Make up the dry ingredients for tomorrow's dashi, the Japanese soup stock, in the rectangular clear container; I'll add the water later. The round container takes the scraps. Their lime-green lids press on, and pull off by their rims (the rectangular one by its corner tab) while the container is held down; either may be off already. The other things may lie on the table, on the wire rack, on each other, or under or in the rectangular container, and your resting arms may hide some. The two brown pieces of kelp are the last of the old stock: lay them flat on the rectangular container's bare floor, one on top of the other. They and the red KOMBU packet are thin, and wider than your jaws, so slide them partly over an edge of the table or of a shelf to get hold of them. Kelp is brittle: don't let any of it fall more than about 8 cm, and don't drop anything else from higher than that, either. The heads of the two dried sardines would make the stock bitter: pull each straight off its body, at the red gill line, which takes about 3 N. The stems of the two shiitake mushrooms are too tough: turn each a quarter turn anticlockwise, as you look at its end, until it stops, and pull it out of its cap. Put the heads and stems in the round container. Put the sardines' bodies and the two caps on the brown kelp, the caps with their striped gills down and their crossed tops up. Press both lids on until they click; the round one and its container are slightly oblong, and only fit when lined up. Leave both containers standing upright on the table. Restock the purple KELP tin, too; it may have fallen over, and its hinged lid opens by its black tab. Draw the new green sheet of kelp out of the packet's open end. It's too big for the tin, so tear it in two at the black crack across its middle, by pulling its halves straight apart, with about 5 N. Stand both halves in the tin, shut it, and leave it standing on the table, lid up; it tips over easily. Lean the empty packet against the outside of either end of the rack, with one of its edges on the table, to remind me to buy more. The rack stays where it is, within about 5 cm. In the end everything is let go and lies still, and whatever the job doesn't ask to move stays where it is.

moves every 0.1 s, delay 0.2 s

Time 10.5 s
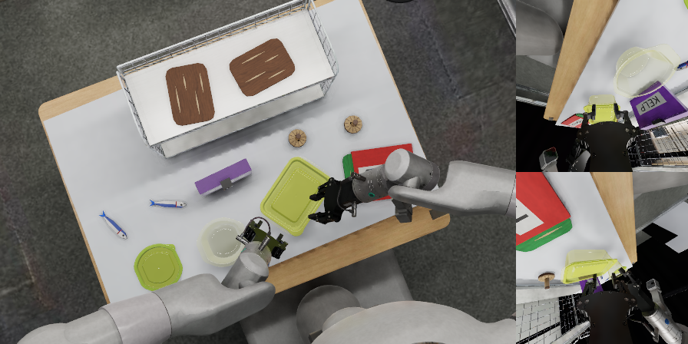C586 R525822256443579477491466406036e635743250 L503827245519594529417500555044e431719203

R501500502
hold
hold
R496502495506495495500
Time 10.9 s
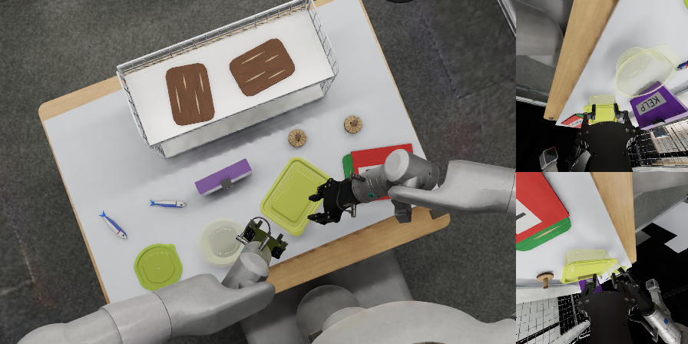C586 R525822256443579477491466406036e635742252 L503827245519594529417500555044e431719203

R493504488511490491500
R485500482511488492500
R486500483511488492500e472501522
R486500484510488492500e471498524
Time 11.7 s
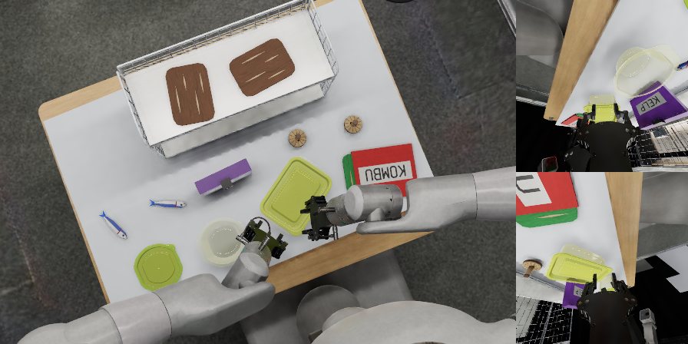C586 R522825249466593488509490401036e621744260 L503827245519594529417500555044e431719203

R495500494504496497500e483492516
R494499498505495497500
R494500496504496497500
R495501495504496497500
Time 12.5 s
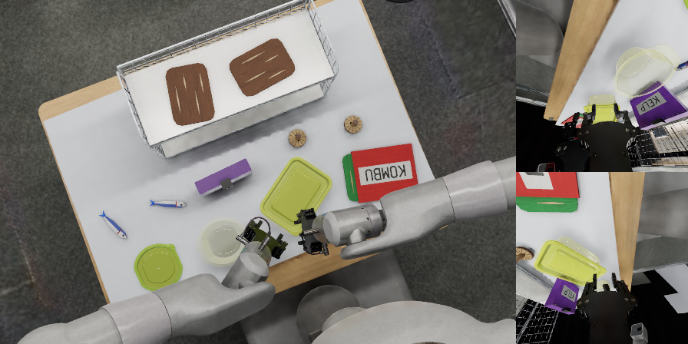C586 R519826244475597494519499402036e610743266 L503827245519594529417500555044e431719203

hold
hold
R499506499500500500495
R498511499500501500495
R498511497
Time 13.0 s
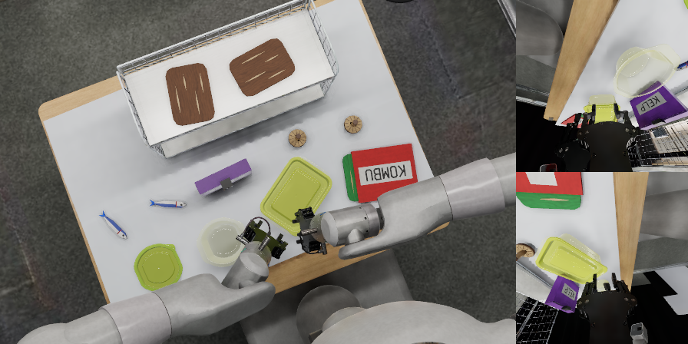C586 R518826244475597495520500402035e609742267 L503827245519594529417500555044e431719203

R499510497e493495506
R499508498e492492509
R498504503501501500500
R498504501
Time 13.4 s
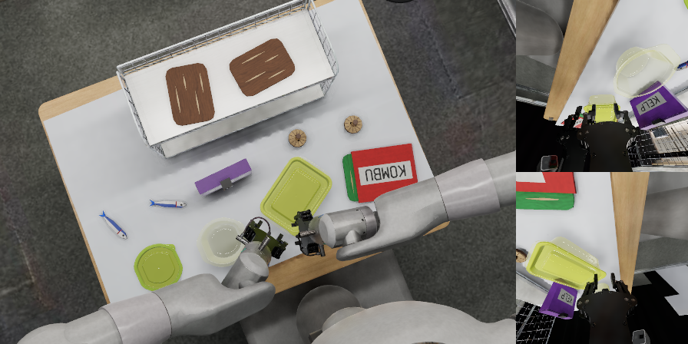C586 R518830243475597494519499402031e607742267 L503827245519594529417500555044e431719203

R499507498e494494506
R500507498e493492508
R500503502501499500469
R501503502501500500469
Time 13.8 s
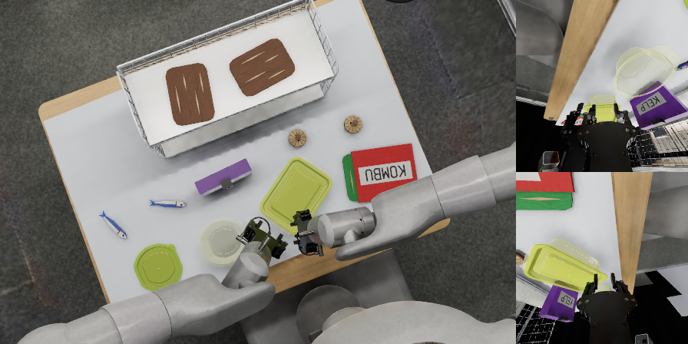C586 R517832243475597495518499402031e605740269 L503827245519594529417500555044e431719203

R502502499500500500482
R502502499500500499483
R502502499500500499483
R502502499499500499483
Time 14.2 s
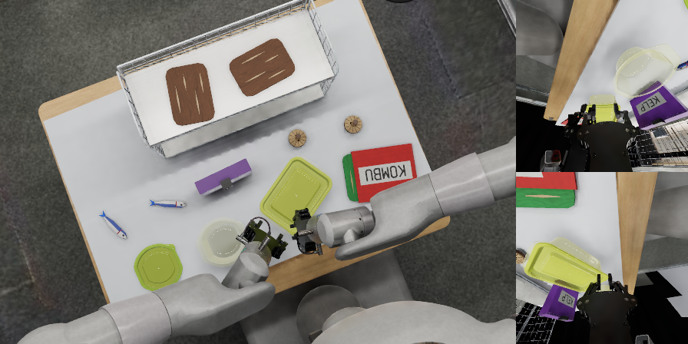C586 R517832244474596496519500402018e604739270 L503827245519594529417500555044e431719203

R502502499
R502502500
R502502500
R502502499
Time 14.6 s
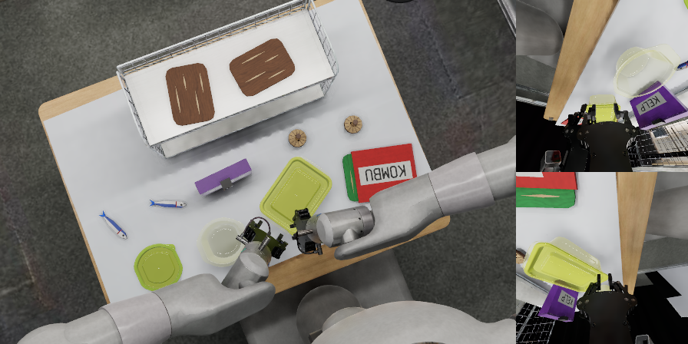C586 R517832244474597495519500402018e604739270 L503827245519594529417500555044e431720203

R502502499
R502502499
R502502499
R502502499
R502502500
R502502500
R502502500
R502501499
R502501499
R502502499 L500506502
R502502499 L501510504500501500500
R502501499 L502510505500502500500
R502501500 L501506502
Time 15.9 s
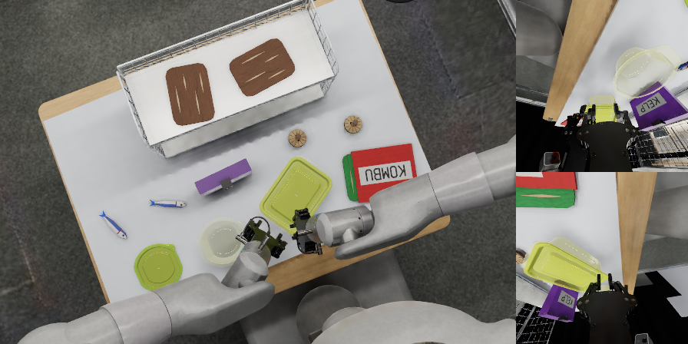C586 R517832244474597495519500402018e604739270 L503828246519594529417500555044e432720203

R502502499 L501505501
R502502499 L502506502
R502501500 L502506502
R502501500 L501505502500501499500
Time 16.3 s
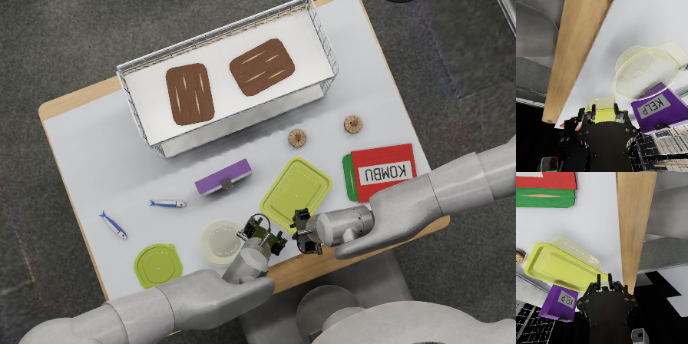C586 R517832244474597495519500402018e604739270 L503831247519594528417499556044e433721205

R502502499 L502505502
R502502499 L501506502
R502501500 L502505501
R502501500 L501502500
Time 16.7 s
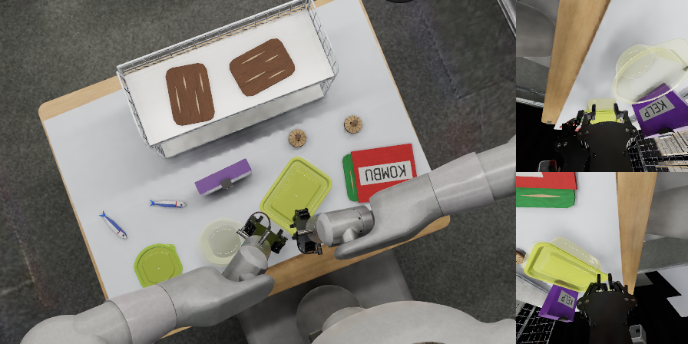C586 R517832244474597495519500402018e604739270 L504833248520594528418500557044e434722206

R502501499
R502501499
R501501499
R501501499
R502501499
R502501499
R501501499
R501501499
R502501499
R502501499
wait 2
L501502501
L502502502
R501494499495500499490 L502502501
R501487498491500499490 L501501501
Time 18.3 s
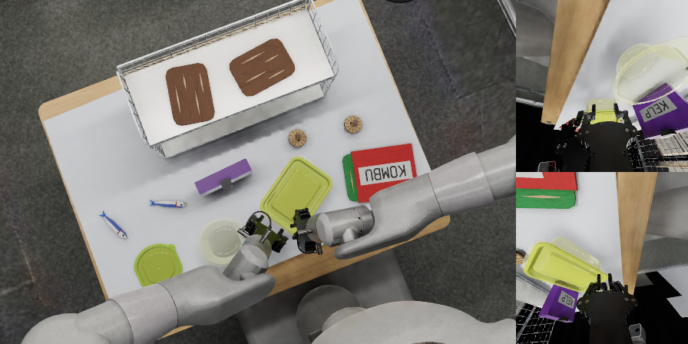C586 R517833244475597495519500402018e603739271 L504833248520594528418500557044e434722206

R500482499489500498490e495476517
R498480500488500499490e492473519 L498502500
R496479503490499499490 L498502500
R496480503491500499490 L498502501
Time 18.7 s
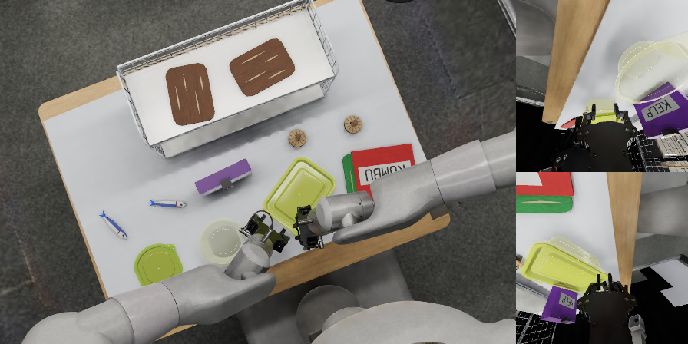C586 R518829244477596485518489402018e603734274 L505833248521594528418501558044e434723206

R496487504495500500490 L498502501
R497489505 L498502500
R498489503e497486507
R498489502e496484508
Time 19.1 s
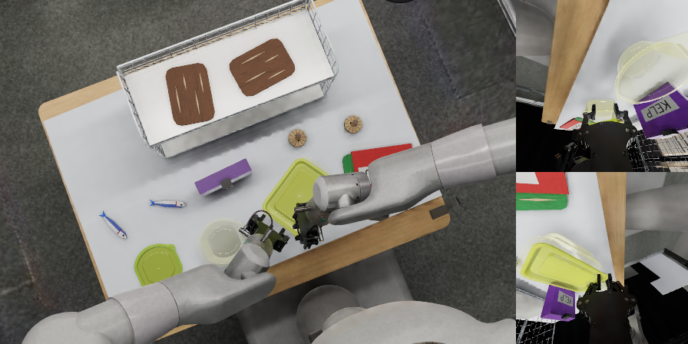C586 R518823244479594472518476405017e602727278 L505833249520594528418501557044e434723206

R497490505
R497490501
R498491500
R497491501
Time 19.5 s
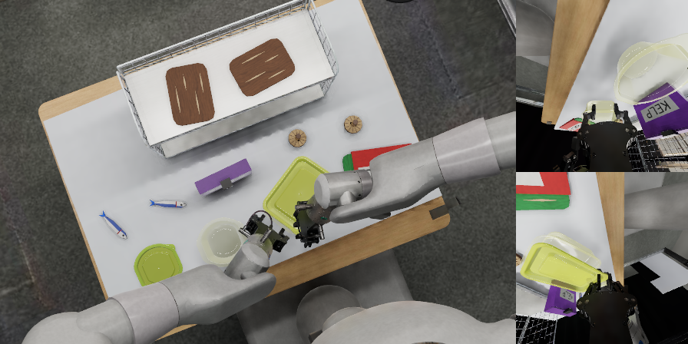C586 R518819244479594472518476405017e601723280 L505834248520594528418500557044e434723206

R498491502e496487506
R498494502e494486506
R497496504
R497497501
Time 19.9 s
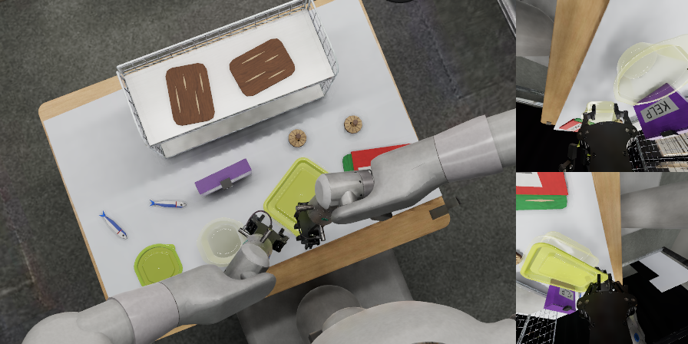C586 R518817244479594472517475405017e601721281 L505834248520594528418500557044e435723206

R497498500
R498498500
R498498499
R498499500
R499499500
R499499500
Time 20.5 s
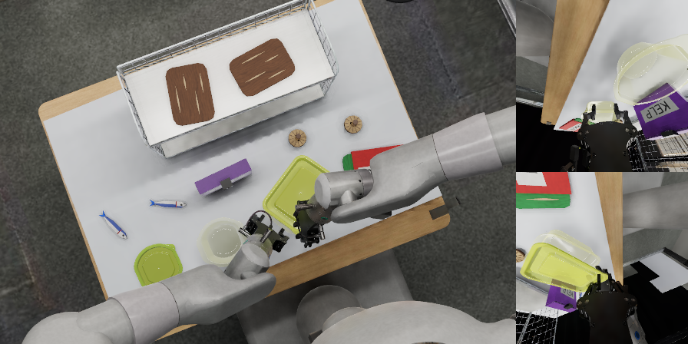C586 R518817244479594473518476405017e600719282 L505834248520594528418500557044e435723206

R499499500
R499498500
R499499500
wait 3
R512492504502497501490 L499497499
R525485507504494502490 L499494498
R529484509504494502490 L498493498
R531493509503495502490 L496490497
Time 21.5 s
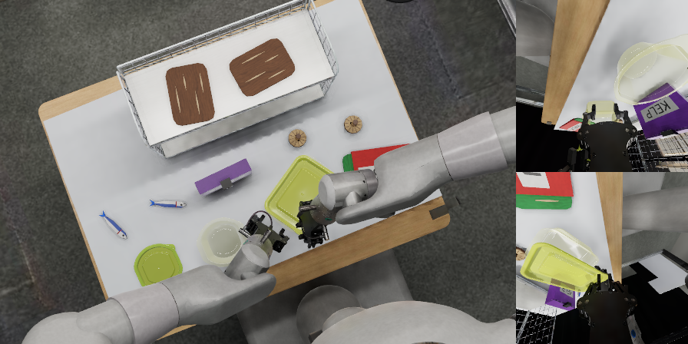C586 R521815245479594473522478405017e603717282 L505833248520594528418500557044e434722206

R534501510503496502490 L495487495
R535504510503497501490 L495486495
R534505509503497500490e524484496 L494481493
R534507509503497501490 L493476492
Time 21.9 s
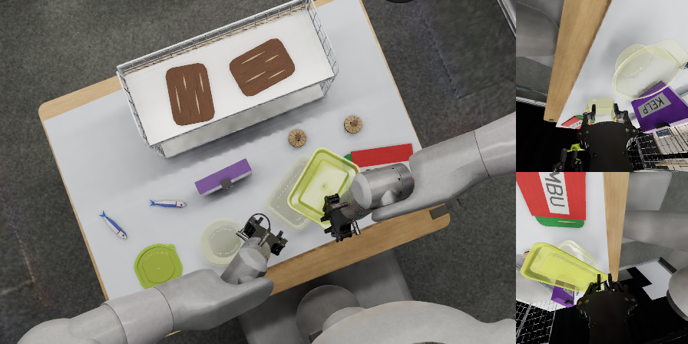C586 R533813248478595476530484406017e614710282 L503829247520594528418500557044e432720204

R533507509502497501490 L493475492
R534508509502498500490 L496485495
R534509509503498501490 L498495499
R533508508502498501490
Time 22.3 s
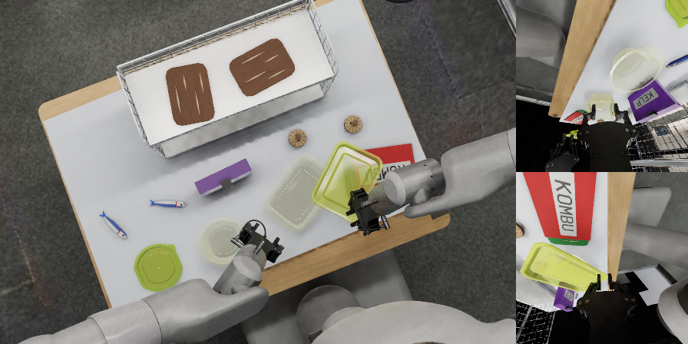C586 R547816251477595479535488407017e624705279 L501821244520594528418500557044e428715200

R533510508502497501490
R533512509503496501490
R530513508502498500490
R527517507502497501490
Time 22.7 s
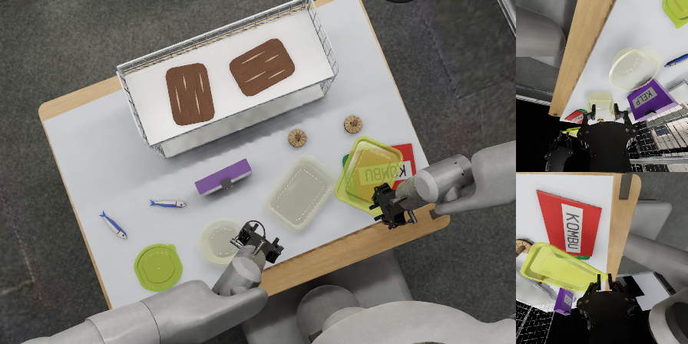C586 R560820254476595481541492409017e633702275 L501820244520594528418500557044e428714200

R526522507503496501490
R518516503
R512514501501499500490
R511516501502497501490
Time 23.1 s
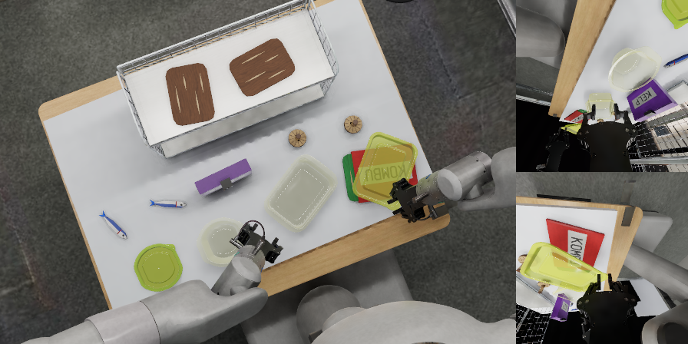C586 R570827257476596483545496411017e636701273 L501820244520594528418500557044e428714200

R511522501
R505525502
R503522499
R501518496
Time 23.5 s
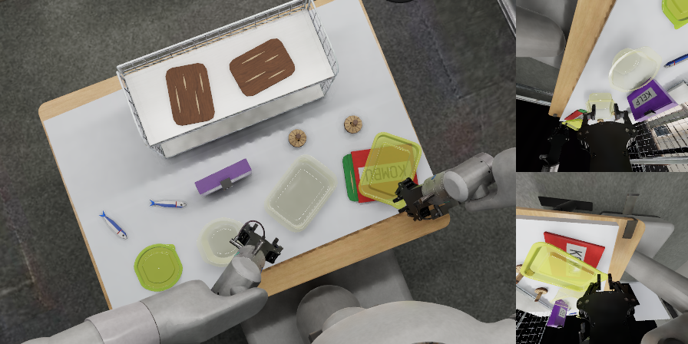C586 R574834259475596485548499412017e634703274 L501820244520594528418500557044e428714200

R500510498500500500514
R500503498500499500513
R500502499500499500511
R500500500500500500500
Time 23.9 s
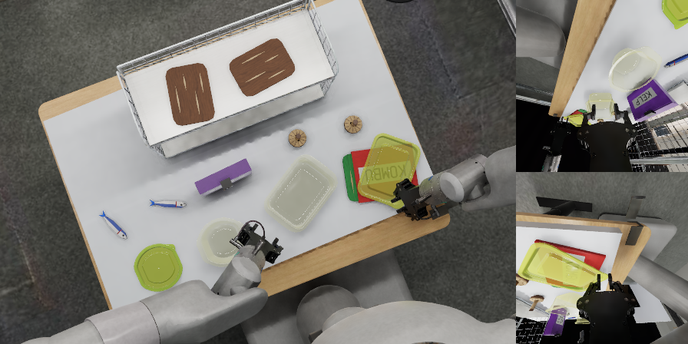C586 R574840258476596485548498412018e631707275 L501820244520594528418500557044e428714200

R500500500
hold
hold
hold
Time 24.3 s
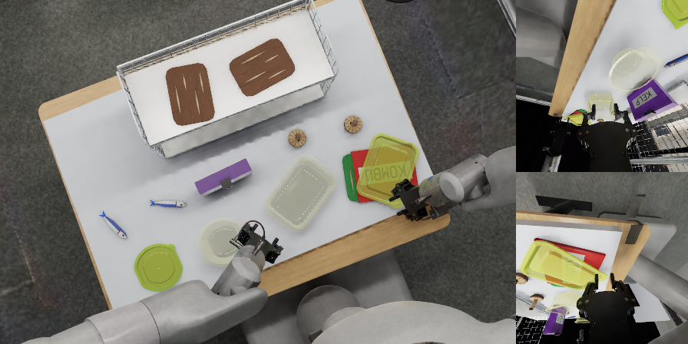C586 R574839258475596485548498412028e632706275 L501820244520594528418500557044e428714199

R503478501
R505456503
R501467507
R498488508502500502500
R501498502
hold
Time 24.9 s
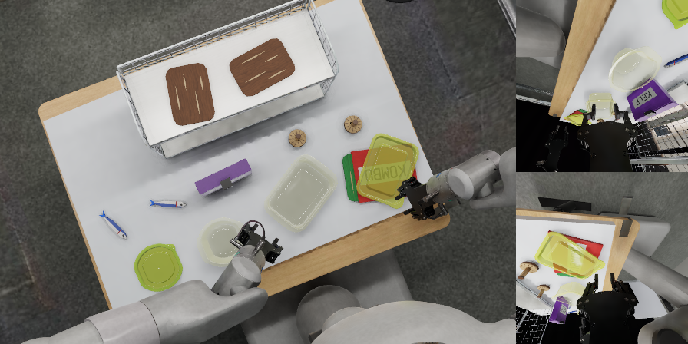C586 R575828259476596484547497412029e637699273 L501820244520594528418500557044e428714199

hold
R500500500500500500500 L499487514506494502506
L497473528512489503506
L499468536513487502500
L498470539513487502500
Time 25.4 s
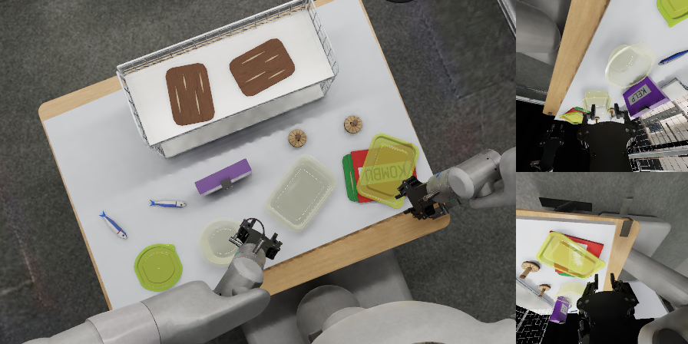C586 R575828259476596484547498412029e637699273 L500816248516592535415495552047e428714200

L501476538511490501500
L501482533508492500500
L499484533507492501500
L499491521504495500500e505508505
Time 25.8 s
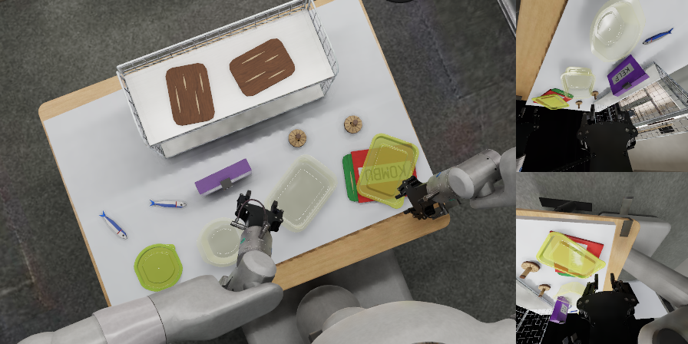C586 R575828259476596484547498412029e637699273 L499805263506585552408485535049e429716201

L500492522504495500500e505508504
L497491528505493500500
L500487535506493499500
L499492522503496500500
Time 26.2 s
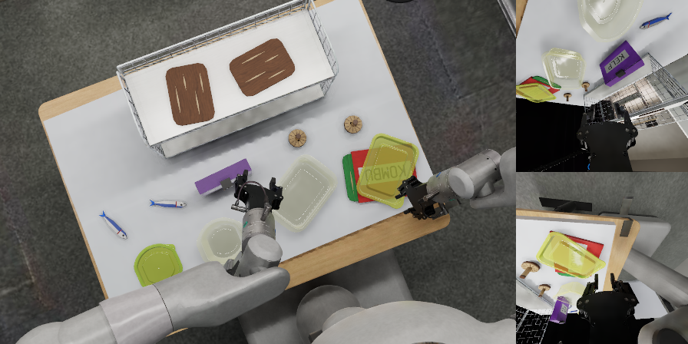C586 R575828259476596484547498412029e637699273 L498800274500582558405482525049e431718205

L499492523504495500500
L497490530505493500500
L499487535505493499500
L499492523503495499500
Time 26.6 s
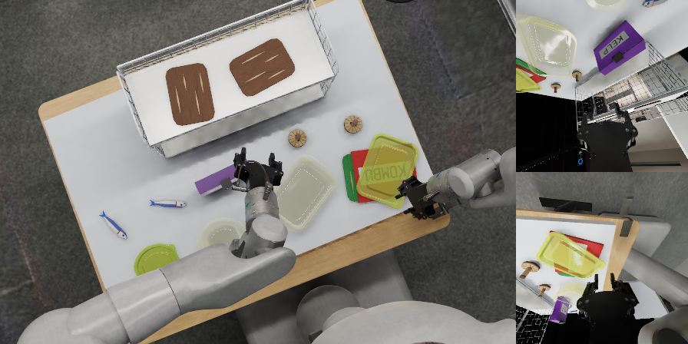C586 R575828259476596484547498412029e637699273 L497796285496578563403482516049e434719209

L498491523503495499500
L497490529504493499500
L498486536505492499500
L500492523503495500500
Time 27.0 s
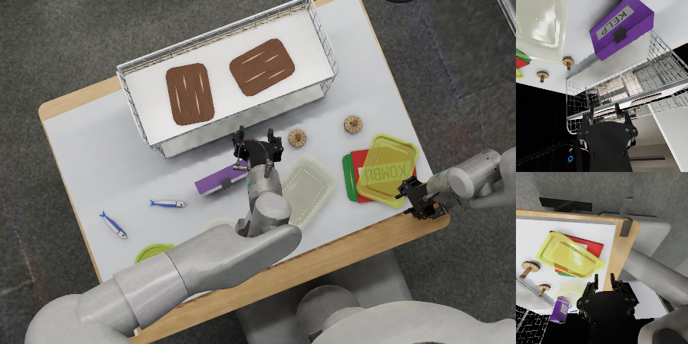C586 R575828259476596484547498412029e637699273 L496793296491575566402483507049e438719214

L499491524503494499500
L497490530504492498500
L498487535505491498500
L499492522502494499500
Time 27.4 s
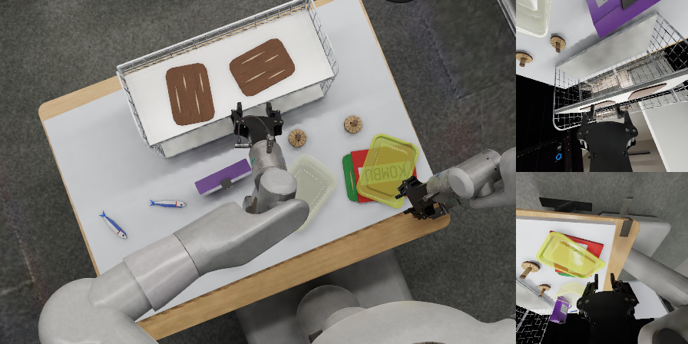C586 R575828259476596484547498412029e637699273 L495788307486572568401484497049e442720219

L499493523502494498500
L497493531504490498500
L498492535505489497500
L501496520502494498500
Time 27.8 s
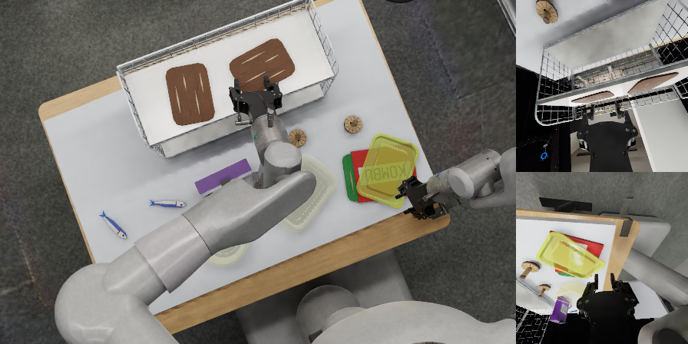C586 R575828259476596484547498412029e637699273 L494785318480569570402487485049e448720224

L499500517501492498500
L499502521502489497500
L501502520502490496500
L500503513501493497500
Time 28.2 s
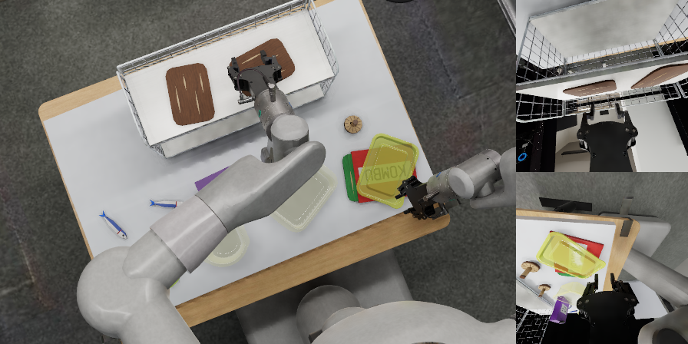C586 R575828259476596484547498412029e637699273 L493783327475567569404490474049e454721228

L499503511501494498500
L500504509501494498500
L501503508501494498500
L501503507501495498500
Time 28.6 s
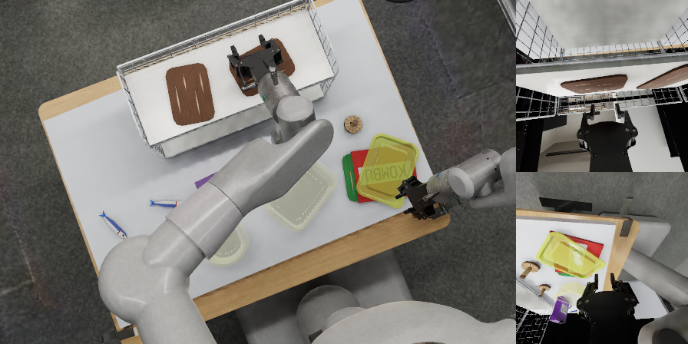C586 R575828259476596484547498412029e637699273 L493784334469567568408496462049e462723232

L500503506501496498500
L500503505500496499500e508496505
L501503505500496499500e509495506
L501500507501497499500
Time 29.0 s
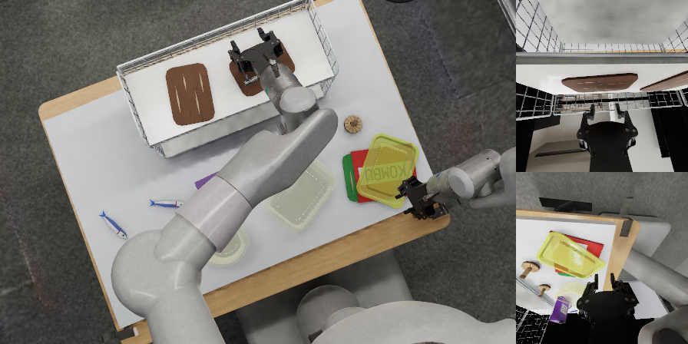C586 R575828259476596484547498412029e637699273 L492785337466567566410499456049e466724234

L500501504
hold
hold
hold
